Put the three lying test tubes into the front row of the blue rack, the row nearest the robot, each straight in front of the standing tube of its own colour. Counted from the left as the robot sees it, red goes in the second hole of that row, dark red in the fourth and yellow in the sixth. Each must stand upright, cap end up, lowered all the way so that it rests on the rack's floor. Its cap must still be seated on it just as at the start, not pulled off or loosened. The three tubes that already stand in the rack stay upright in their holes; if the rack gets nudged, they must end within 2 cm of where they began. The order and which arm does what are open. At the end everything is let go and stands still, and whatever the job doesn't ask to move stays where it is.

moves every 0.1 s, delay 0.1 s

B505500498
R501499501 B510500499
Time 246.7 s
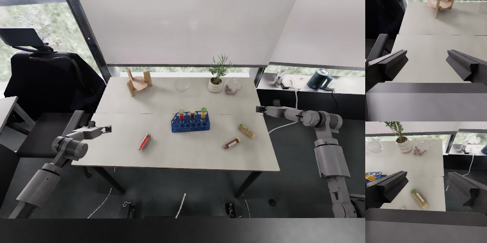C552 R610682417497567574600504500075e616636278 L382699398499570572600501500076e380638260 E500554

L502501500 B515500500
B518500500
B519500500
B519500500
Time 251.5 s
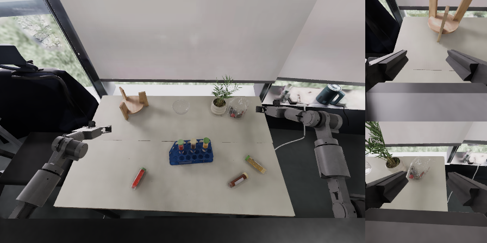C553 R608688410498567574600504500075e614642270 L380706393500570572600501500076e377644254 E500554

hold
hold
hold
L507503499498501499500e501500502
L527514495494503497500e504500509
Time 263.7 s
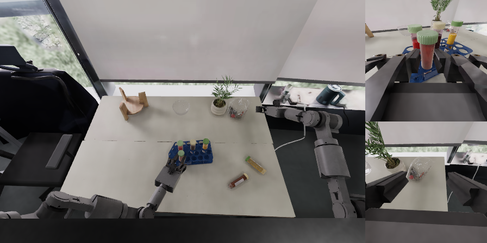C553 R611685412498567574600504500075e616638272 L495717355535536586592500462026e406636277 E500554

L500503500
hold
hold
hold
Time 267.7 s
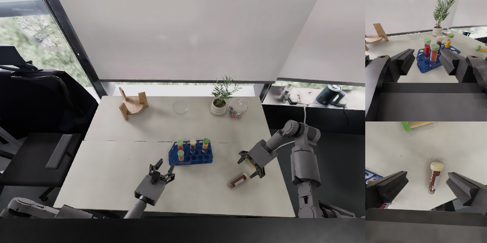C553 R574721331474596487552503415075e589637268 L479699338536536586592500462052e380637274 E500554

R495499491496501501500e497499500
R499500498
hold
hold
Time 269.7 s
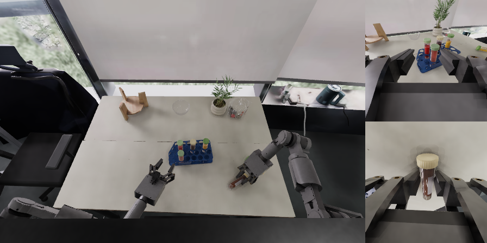C553 R573733327472595485550501413027e595638266 L479699338536536586592500462052e380637274 E500554

R500500500500500500488
R496494501502496497490
R491487501503492494490
R487485502506489492490
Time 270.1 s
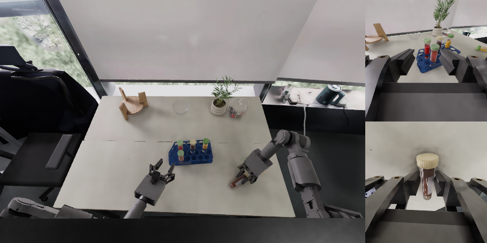C553 R573732327476596486553500415027e595638265 L479699338536536586592500462052e380637274 E500554

R486485503507487491490e496501491
R484486502508486491490e500502492
R485486503508485490490
R484486502508486491490
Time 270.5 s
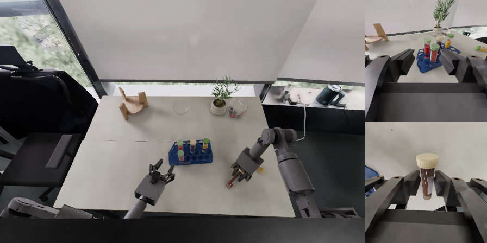C553 R566725328493600494570500429027e592639261 L479699338536536586592500462052e380637274 E500554

R482486503509486492490
R482486503510486492490e506503494
R482486503510486492490e511504497
R484486504511485493490
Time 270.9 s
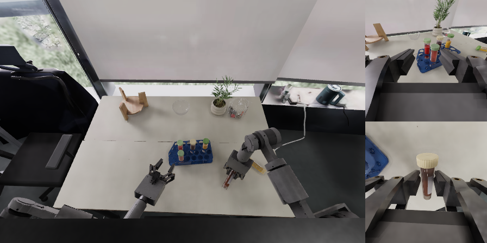C553 R558719329505600508584501445027e590639257 L479699338536536586592500462052e380637274 E500554

R482486504511485493490
R481486504511486494490
R481485504512486495490e512503499
R481485503512486496490e517504502
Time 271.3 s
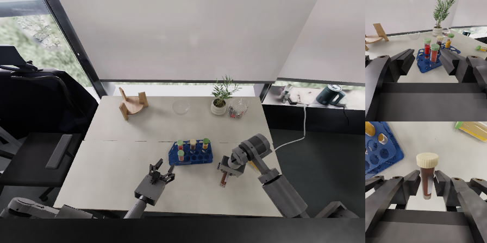C553 R549712331510596527593501464027e592640254 L479699338536536586592500462052e380637274 E500554

R483486504512486496490
R481486505512486496490
R481486504512486497490
R480485504513486498490e518503502
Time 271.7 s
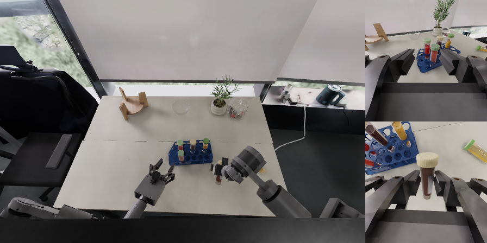C553 R541706333506589546599501484027e598641253 L479699338536536586592500462052e380637274 E500554

R481486504512486498490e520503506
R481486505513485499490
R481486505513486500490
R481486503512486500490
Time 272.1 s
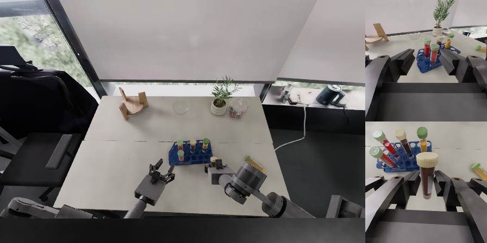C553 R532700335495578562600501506027e605642253 L479699338536536586592500462052e380637274 E500554

R481486504512486501490
R480486504513486502490
R480486504513486502490
R482487504511487502490
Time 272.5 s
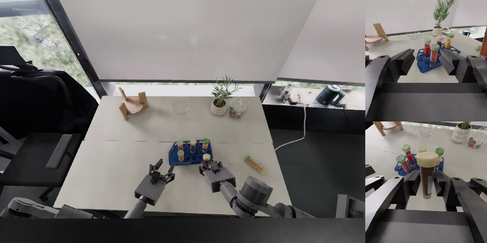C553 R523693336479565573596501527027e614642254 L479699338536536586592500462052e380637274 E500554

R484488504510489503490
R490496506506494502490
R496504509
R498507510
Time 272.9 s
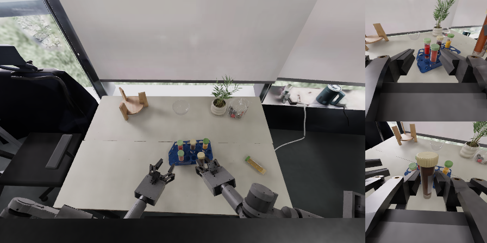C553 R518691338470558576593501537027e619642256 L479699338536536586592500462052e380637274 E500554

R498507511
R497507510
R497506510
R497506510
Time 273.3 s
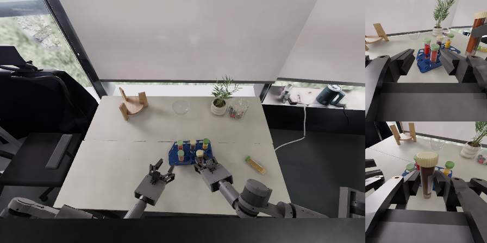C553 R517694342470557576593500537027e617642259 L479699338536536586592500462052e380637274 E500554

R497507510
R497507510
R497506510
R497506510
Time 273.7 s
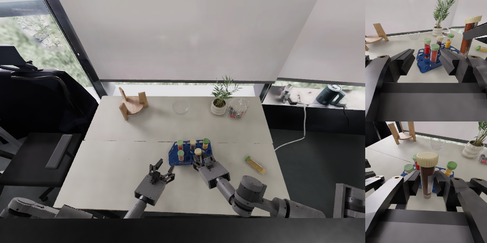C553 R515697346470557576593500537027e616642262 L479699338536536586592500462052e380637274 E500554

R498507509
R499504506
R499503506
R498504507
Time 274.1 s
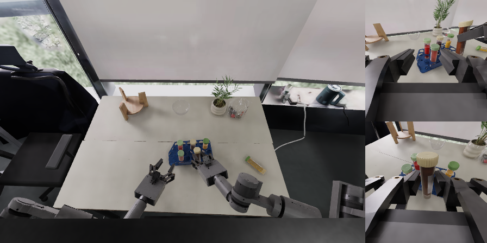C553 R515699348470557576593500537027e614642263 L479699338536536586592500462052e380637274 E500554

R499504507
R499504506
R499504506
R499504506
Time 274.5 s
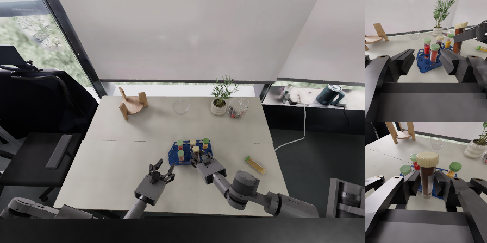C553 R514700351470557576593500537027e613642265 L479699338536536586592500462052e380637274 E500554

R499503505
R499503504
R499503504
R500502505
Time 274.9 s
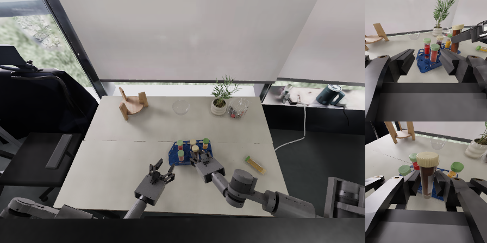C553 R513701352470557576593500537027e612642266 L479699338536536586592500462052e380637274 E500554

R500502504
R500502504
R500502504
R500501503
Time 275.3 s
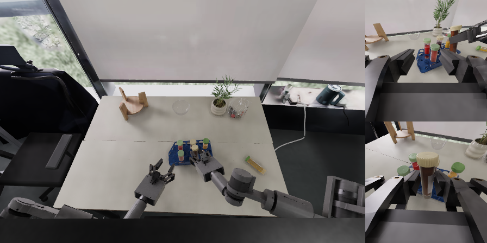C553 R512702354470557576593500537027e611641267 L479699338536536586592500462052e380637274 E500554

R500502503
R500502503
R500502504
R500502504
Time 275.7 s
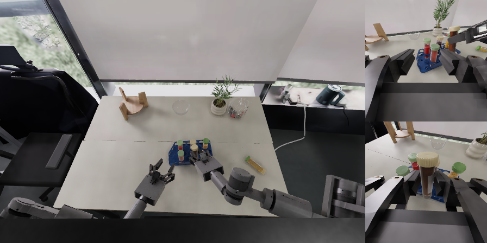C553 R512703355470557576593500537027e611641268 L479699338536536586592500462052e380637274 E500554

R500502504
R500502504
R499502503
R500501502
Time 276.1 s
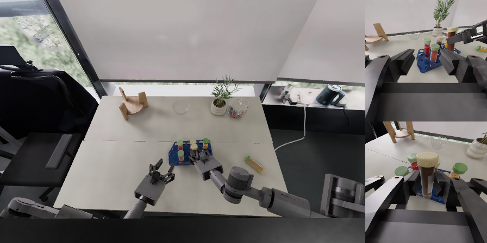C553 R512704356470557576593500537027e610641268 L479699338536536586592500462052e380637274 E500554

hold
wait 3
R500503504
R498505507
R497504508
